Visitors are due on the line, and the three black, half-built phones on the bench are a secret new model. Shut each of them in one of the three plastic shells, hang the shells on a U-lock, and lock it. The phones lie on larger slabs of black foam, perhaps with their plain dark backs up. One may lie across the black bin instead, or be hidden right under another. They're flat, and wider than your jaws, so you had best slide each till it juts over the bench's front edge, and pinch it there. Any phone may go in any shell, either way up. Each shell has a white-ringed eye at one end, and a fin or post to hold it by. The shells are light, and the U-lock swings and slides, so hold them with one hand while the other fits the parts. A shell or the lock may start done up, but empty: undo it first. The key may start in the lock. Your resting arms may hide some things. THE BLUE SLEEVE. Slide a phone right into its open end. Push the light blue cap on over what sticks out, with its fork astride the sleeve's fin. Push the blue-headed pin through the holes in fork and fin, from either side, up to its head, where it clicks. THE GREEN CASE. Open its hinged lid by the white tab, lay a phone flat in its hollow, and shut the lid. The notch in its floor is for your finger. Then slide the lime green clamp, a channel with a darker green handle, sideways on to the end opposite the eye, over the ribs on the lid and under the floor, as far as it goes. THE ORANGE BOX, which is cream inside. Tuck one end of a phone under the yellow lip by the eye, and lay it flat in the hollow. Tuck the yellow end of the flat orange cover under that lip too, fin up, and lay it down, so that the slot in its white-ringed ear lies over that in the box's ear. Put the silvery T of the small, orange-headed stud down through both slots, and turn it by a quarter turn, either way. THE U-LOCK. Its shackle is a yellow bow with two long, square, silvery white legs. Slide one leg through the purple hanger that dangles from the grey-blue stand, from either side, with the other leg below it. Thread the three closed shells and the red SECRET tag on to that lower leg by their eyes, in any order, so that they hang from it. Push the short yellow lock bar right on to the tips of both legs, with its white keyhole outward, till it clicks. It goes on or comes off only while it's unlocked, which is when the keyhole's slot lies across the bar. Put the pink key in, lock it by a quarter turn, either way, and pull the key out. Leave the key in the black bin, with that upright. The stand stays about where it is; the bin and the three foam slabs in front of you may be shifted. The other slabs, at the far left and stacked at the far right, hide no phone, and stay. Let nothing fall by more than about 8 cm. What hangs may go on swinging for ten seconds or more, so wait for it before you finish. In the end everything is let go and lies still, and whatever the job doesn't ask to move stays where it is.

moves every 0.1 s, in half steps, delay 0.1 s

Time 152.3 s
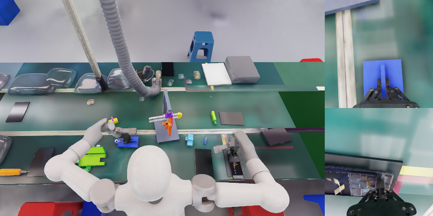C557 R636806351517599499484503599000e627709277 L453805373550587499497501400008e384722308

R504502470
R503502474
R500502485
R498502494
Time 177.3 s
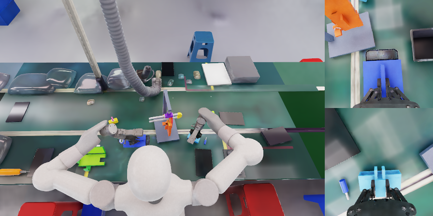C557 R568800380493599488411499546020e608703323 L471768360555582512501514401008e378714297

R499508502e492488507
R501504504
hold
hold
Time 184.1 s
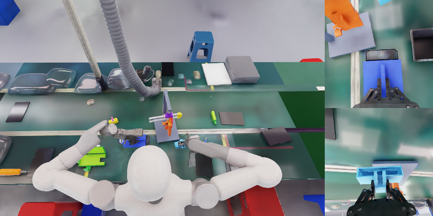C557 R540777361483590539406496467020e621701300 L471768360555582512501514401008e378714297

R416470476507436504490
R417476487511436503490
R422482498511438501490
R424484503512438499490
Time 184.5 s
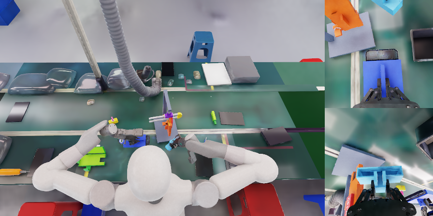C557 R522771357463587532432498426020e619702306 L471768360555582512501514401008e378714297

R427486507512442499490
R431488507513446500490
R436490508513450500490
R437490506511450501490
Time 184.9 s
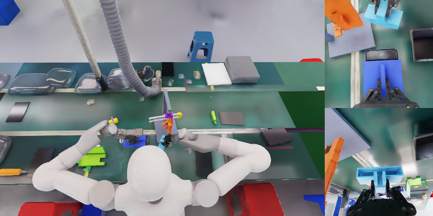C557 R507768359452585522469507405020e613700316 L471768360555582512501514401008e378714297

R447490505508458500490
R458492506508468500490
R471494506506478500490
R482496503504486499490
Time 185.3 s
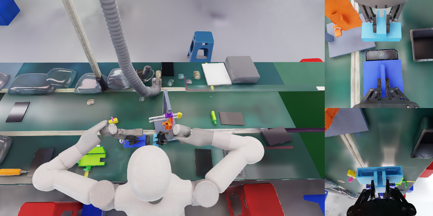C557 R497766359446583513497513401020e606697323 L471768360555582512501514401008e378714297

R492498502502494499490
hold
hold
hold
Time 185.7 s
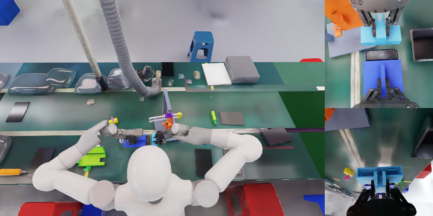C557 R495766360446583512501515401020e604696325 L471768360555582512501514401008e378714297

R492502500
R482502501
R477504500
R477504500501500502490
R481504499
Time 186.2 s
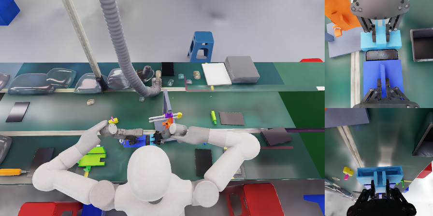C557 R492766360446583512501515401020e602695327 L471768360555582512501514401008e378714297

R483502499
R486496496499500498490 L503498497
R488490495 L505496496
R488488495499498498490 L507496496
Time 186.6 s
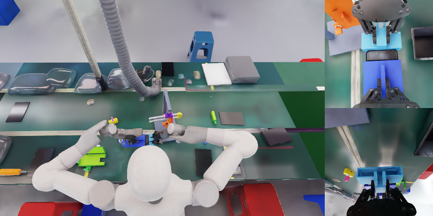C557 R490767360447584512500514401020e600695329 L469768361554583513502514401008e378714296

R488486495501498498490 L508498498
R484488496501498496490 L507498496
R480492495502500491490 L507496496
R476492497502500491490 L508496498
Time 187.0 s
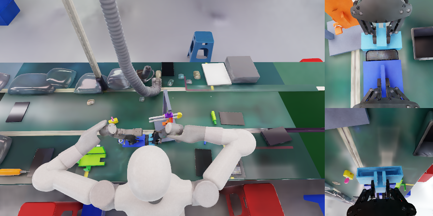C557 R490766360451586512500514401020e598694330 L469768361554583513502514401008e378714296

R474492495502498493490 L507496496
R480490495 L509496495
R484490494e490486501 L511496495
R488492495e494488500 L511496495
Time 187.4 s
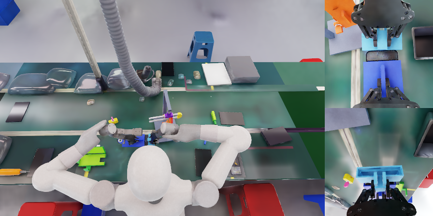C557 R488767360457590513500515401020e592692333 L469768361554583513502514401008e378714296

R489492497 L511496495
R489494497 L511496495
R489494497 L511496495
R491494496 L511496495
R491494496 L511496495
R491494496 L511496495
R491494496 L509496495
R491494496 L509496495
R491494496 L511496495
R491494496 L511496495
R491494496 L509496495
R498496499500496506490 L509496495
R502496501499494511490 L511496495
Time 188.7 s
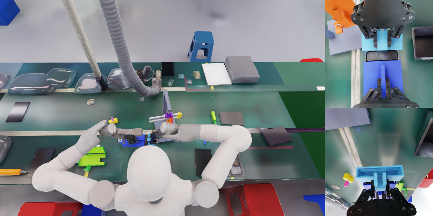C557 R488766360457589513500515401020e592690333 L469768361554583513502514401008e378714296

R513498502499496517490 L509496495
R524502503499496519490 L509498495
R523504502498498515490 L505498496
R518506499498500509490
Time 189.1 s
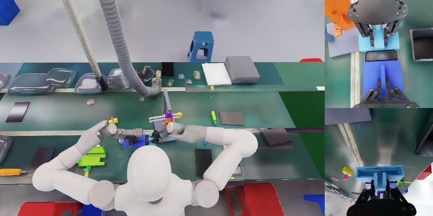C557 R490766361446584511503515401020e599693329 L471768360555582512501514401008e378714296

R510504497 L497500503
R504504499
hold
hold
